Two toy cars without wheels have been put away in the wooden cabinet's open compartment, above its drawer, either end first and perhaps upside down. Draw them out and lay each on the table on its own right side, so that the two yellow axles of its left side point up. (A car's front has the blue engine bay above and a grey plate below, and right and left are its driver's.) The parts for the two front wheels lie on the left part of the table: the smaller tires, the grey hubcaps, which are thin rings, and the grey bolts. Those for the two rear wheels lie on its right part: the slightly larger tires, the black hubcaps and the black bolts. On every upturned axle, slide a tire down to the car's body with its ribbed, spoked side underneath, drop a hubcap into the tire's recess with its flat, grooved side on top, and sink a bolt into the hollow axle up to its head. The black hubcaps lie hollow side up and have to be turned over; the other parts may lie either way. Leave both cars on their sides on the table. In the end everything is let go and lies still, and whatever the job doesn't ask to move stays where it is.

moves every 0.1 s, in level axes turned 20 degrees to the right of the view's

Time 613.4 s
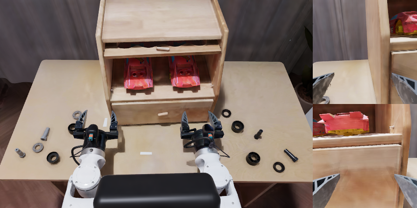C586 R535732285457508590590507542086e593712154 L452729253465508593594506535087e502711118

R500495497504500491472 L508494499504499491472
R500489493509500482472 L515488497508498482472
R498482488514499474484 L524481496513498473483
R497479485516498468500 L529477496516498467500
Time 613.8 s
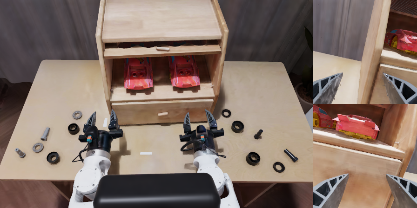C586 R536727282459507591587472541059e597711153 L460724252465506593589472535059e509710118

R497487490509498481500e514497499 L518485498510498480500e516495496
R497486492510499481500 L518486501509498480500
R499491495508500485500e510498502 L513491502507499485500e505498498
R497495497502499496500e505499501 L507495501503500495500e492501496
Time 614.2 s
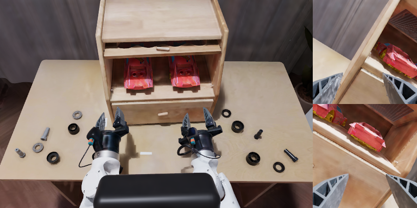C586 R535723279460506591577448537059e602710153 L466719252464504593579448533059e515708117

Re501500500 Le484503494
R498490495508499485500 L514490503507499485500
R499491495508499485500e510498502 L514490503507499485500e505499500
R498495497502499496500e504499500 L507495501503500495500e491501496
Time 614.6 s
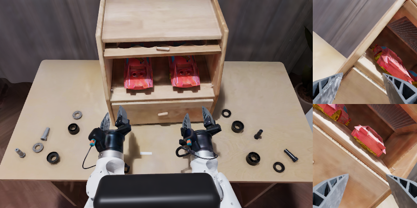C586 R534721278460505591569436534059e605710154 L470717253463503593571436530059e514708116

Re500500500 Le483503495
R496490498508500485500 L514492507507499486500
R496491498508500485500e508500507 L514492507507499485500e505500504
R496494499503499497500e504500504 L508496503502500495500e492502500
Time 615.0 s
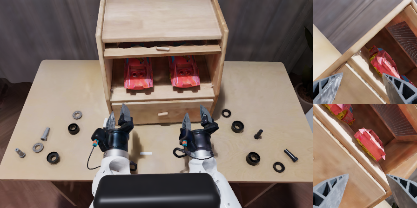C586 R533719277460505592560426530059e607710156 L473715254462502593561426527059e512709116

Re501500501 Le483503496
Re500500500 Le483503498
R496490499508499485500 L514492507508499485500
R496490499508499485500e508500509 L514492507508499485500e506501506
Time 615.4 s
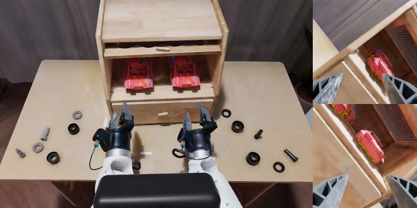C586 R533717277461504592551418525059e608710157 L475713255462501592553418522059e509710116

R496494499502499496500e503500504 L507498503502500495500e490502501
Re500500500 L500502499e481503498
Re500500500 Le481503498
Re500500500 Le480503499
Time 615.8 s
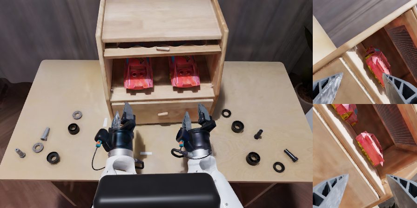C586 R532716277460504592550417525059e609710158 L476713256462501592551417522059e506710116

R494491502508500485500 L514494507507499485500
R494491502508500485500e506501512 L513494507507499485500e501502507
R495494500503499496500e503500506 L507499503502500494500e487503503
Re501500500 L500504499e478503500
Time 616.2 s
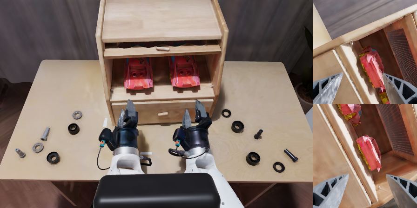C586 R531714278460502592538410519059e610710161 L479711257461500592539410516059e505711118

Re500500500 L501503500e478503500
R494492501507499485500 L514496507506499485500
R495491501507499485500e507500513 L514497506506499485500e501502508
R496494501503499497500e502500506 L507499503501500495500e487503504
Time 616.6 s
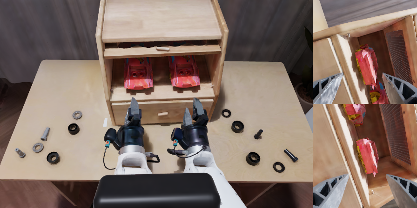C586 R530711278460502592526404513059e612710164 L483709259460499592527404511059e504712121

R495494501505500490500 L509499504503499489500
R495494501505500489500e504500511 L510498504504499489500e496502507
R497496500502499497500e502500505 L506501502501500496500e484503504
Re501500500 L500505500e476503502
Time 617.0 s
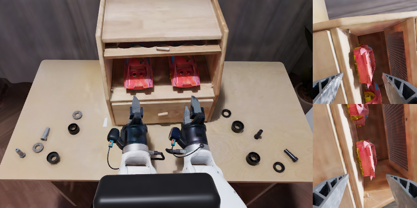C586 R528710278460501592517402509059e613710167 L485708260459499591518402507059e502713123

R496493501506500489500 L511500504504500489500
R496493501506500489500e505499511 L511500504504500489500e497502507
R495493501504499493500 L510501504502500491500
R498498500502499496500 L504504501500500495500
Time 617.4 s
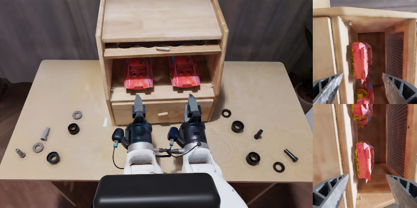C586 R527708279460501592505400503059e614710170 L488706262458499591505400501059e502713125

R499498500 L502504500
L501505499
L501505499
L501505499
L501505499
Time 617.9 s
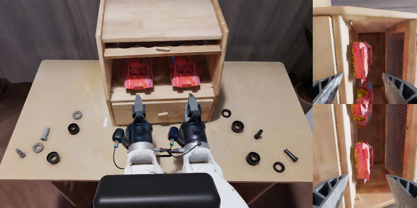C586 R527708279460500591504400502059e615709171 L488706262458499591504400501059e502713125

L502504500
L502504500
L502503500
L501502500
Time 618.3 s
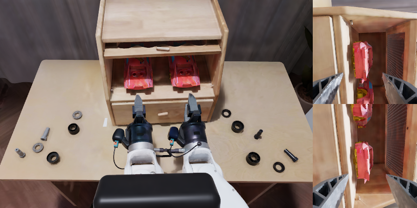C586 R527708279460500591504400502059e614710171 L488707262458500591504400502059e501713125

L501502500
L501502500
L501502500
L501502500
L501501500
R498500504499500499500 L499502503499500499500
R496500508498501498500 L498502507498501498500
R494498513498501496500 L496501512497501497500
R492498515498500496500 L494501515497501496500
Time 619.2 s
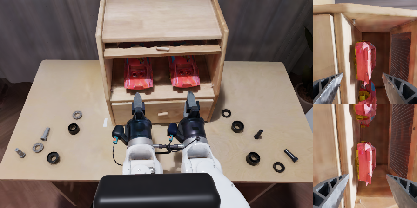C586 R525708282460505592500400505059e613710174 L487707266459504591501400505059e500714128

R492498517499500497500 L494500516498501496500
R492499517499500497500 L492500516498501497500
R492500518 L491500517
R493499519 L489500517
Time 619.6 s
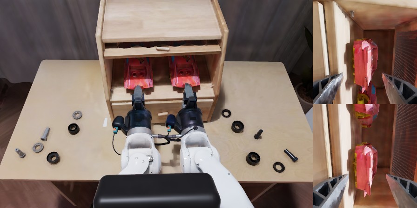C586 R521707289459507591497400506059e609711181 L485707272461507592498400507059e500714135

R493501520 L490501517
R494501521 L490500517
R495500518 L491500515
R496502516 L492501513
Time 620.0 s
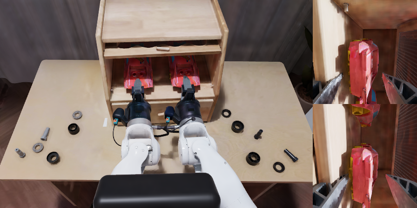C586 R518707296459506591497400506059e605712186 L482707279461507592498400507059e499714141

R498502512 L494501510
R500503509 L494502507
R501503506 L496502503
R502503503 L497502500
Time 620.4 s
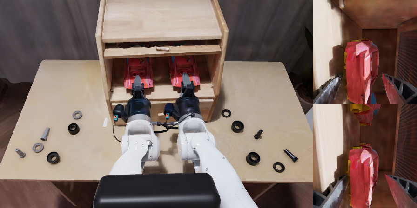C586 R517707298459506591497400506058e603712188 L481707281461507592498400507059e498714144

R503503502 L498502500
R503503502 L498502500
R503503502 L498502499
R503503502 L498502499
R502503501 L498502500
R501502501 L498501500
R501502501 L499501499
R501502500 L499501499
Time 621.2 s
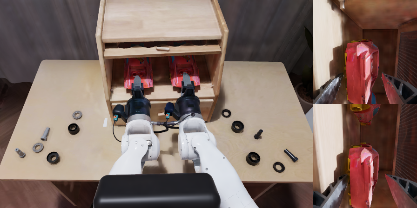C586 R517707298460506591497400506058e603712188 L480707282461507592498400507058e498714144

R501502500499501500460 L499501500500500500460
R501502500499501500460 L500501500500500500460
R500498500500500500460 L500498500501500500460
R499497500501500500469 L500497500501500500469
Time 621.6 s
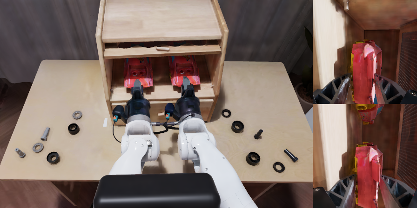C586 R518708299460508591497400507032e602712188 L480708281461508592497400507032e498714143

R500498500501500500469 L500497500501500500469
R500498500501500500469 L500498500500500500469
R500498500 L500498500
R500498500 L500498500
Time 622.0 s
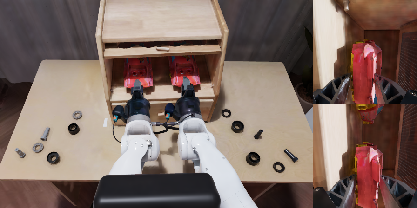C586 R518708299460508591497400507033e603712187 L480708281461508592497400508032e498714143

R500498500
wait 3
R501496495 L502496496502500501490
R503492491502500501490 L504493491
R508492480 L507493480502501501490
R513494471502500501490 L509493471503502501490
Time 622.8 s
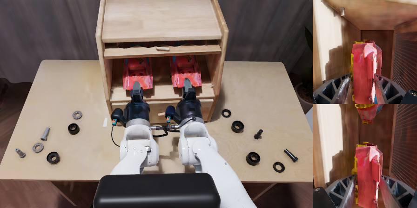C586 R520705293461505592498400504033e606712184 L482705276461505592499400504032e498714138

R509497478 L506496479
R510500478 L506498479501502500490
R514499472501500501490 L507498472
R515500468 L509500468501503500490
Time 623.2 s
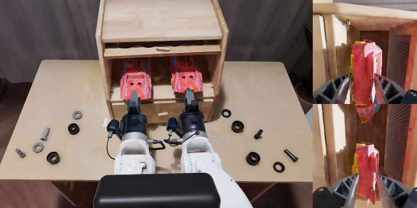C586 R525704282460502592499400502017e613710176 L484705265464503593499400503032e497713126

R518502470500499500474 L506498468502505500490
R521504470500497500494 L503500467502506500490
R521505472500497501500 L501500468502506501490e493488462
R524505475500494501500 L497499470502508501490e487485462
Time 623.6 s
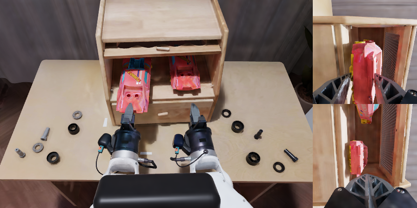C586 R533703271456499590501400500000e623705167 L486704252473500596500400500032e494710112

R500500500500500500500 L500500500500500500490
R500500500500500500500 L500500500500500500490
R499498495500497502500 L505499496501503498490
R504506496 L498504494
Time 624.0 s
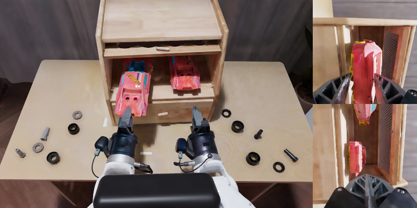C586 R534702269454498589502400499000e627703166 L486705251475500597500400500032e492709109

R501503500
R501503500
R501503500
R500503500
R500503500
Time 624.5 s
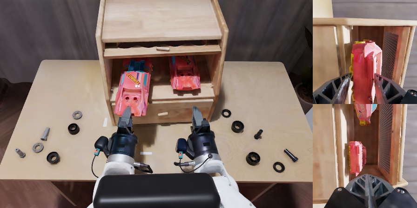C586 R534703269454498589501400499000e626703166 L486705251474500597500400500032e492708108

R500502500
hold
R497503504499501500540 L496499490501505501490
R493505507499502500540 L493499479503509501490
R489506510500503500540 L488499470503511501490
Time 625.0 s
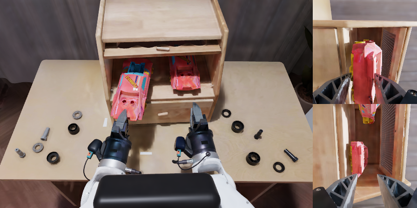C586 R532704271456499590501400500038e624704167 L484704245483497599499400497032e486704102

R488507511500503500527 L487499467503513501490
R490506509499502500514 L487498473503510502490
R491505508499501499505 L487499474502511502490
R491505508500502499500 L488499470502514501490
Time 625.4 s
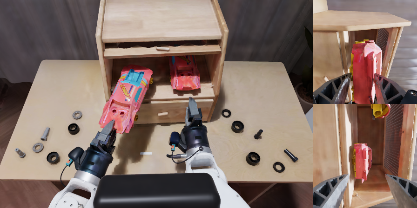C586 R528706275458501591500400501058e619708169 L480703233502492600499400492032e475693091

R493503507 L488500476501510502490
R494503505 L488503476500511502490
R495502504 L488504470500516501490
R496502502500501500500 L488505480499510501490
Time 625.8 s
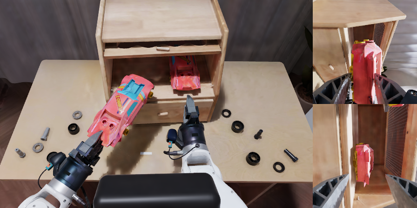C586 R526708277459501591500400501058e616709171 L476704222520491598498400491032e464682085

L489510483501509502490e490489498
L491514477503514501490e486490502
L488526477501513505490
L491529481502510509490
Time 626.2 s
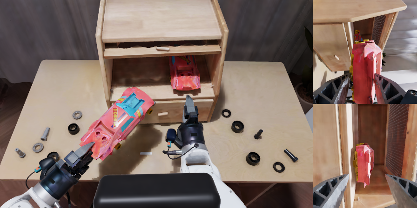C586 R526708277460501592500400501058e615709171 L473709213538488592502401487032e459678086

L495529485501507512490
L497529488500505515490
L499526492501503516490
L499525494501502517490
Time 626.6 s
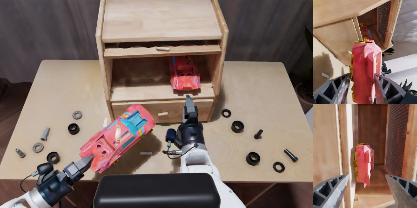C586 R526708277460501592500400501058e615709171 L473720209546496589523404484032e456678088

L500523497501502517490
L500522499502501517490
L500521500502501517490
L500520501502501517490
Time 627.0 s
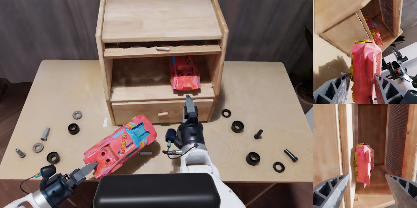C586 R526708277460501592500400501058e615709171 L473729209547506588546413481032e456679089

L498516503504502517490
L497513503505502516490
L496509503507502516490e503508504
L496507504507502516490e503508504
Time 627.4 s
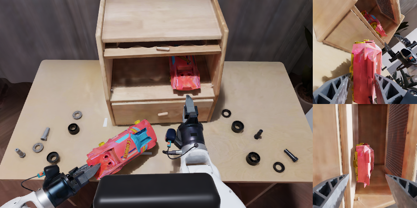C586 R526708277460501592500400501058e615709171 L473734210548510587565429472032e455681091

L495506506508502515490
L495506506508502515490
L496506504507502515490
L495506504507502515490
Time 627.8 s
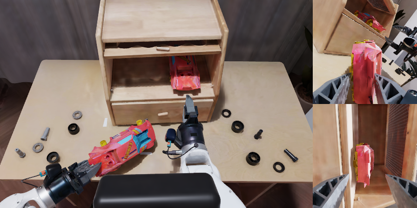C586 R526708277460501592500400501058e615709171 L472736212549511586578450462032e455683093

L495506505508502516490
L495507505508502516490
L495507505508503514490
L493507505508503513490
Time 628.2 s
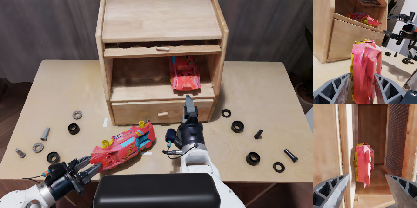C586 R526708277460501592500400501058e615709171 L470738214551511585584474453032e455686096

L491508504507503511490
L490509504507504509490
L488510503507504507490
L488510503506503505490
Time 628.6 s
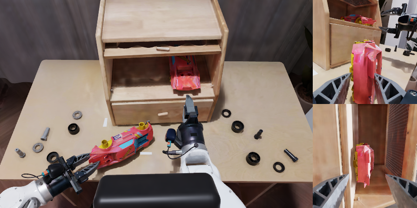C586 R526708277460501592500400501058e615709171 L467740215555509583584488446032e454689100

L489509502504502504490
L493506501
L494505501502501502490
L495505501503502502490
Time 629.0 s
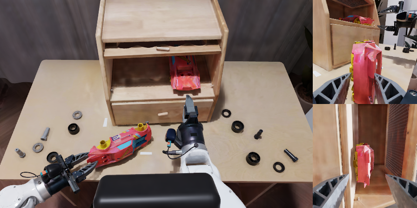C586 R526708277460501592500400501058e615709171 L464742216557506582582495443032e454692104

L493506502503502503490
L494505501
L494505501501501501490
L495506500501502501490
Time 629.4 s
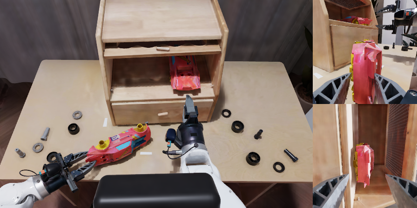C586 R526708277460501592500400501058e615709171 L463743216560505580580500440032e453693107

L496505500
L497503500
L498502500
L498502500
L498502500
L498502500
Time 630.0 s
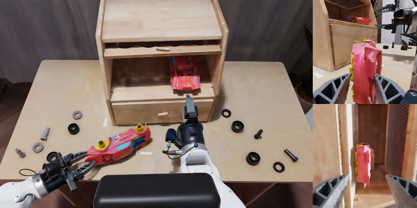C586 R526708277460501592500400501058e615709171 L462744216560505580580500440032e453694108

L499502499
hold
hold
R499500505498500499500 L500500500500499500531
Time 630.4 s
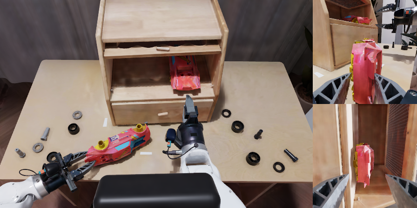C586 R526708277460502592500400502058e614710172 L462744216560505580580500440034e453694108

R498501510497501499500 L500500500500499500531
R496498515498502499500 L501500500500500500527
R495500519497502498500 L501500500501501501508
R494499520
